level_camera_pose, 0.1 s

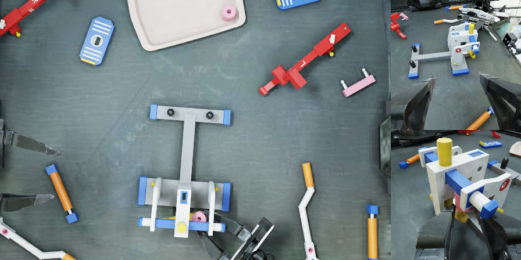R 29 816 -144, -77 22 60, 61 -3 79, 23. L -218 684 -48, 91 39 -17, -18 -1 -98, 58. Camera 871, 2 100 3, 100 -2 0
R507704214423522560561497579023 L446671238591539483482499402058

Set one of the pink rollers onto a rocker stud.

R507704214424522561562498578012 L446671238591539483482499402059
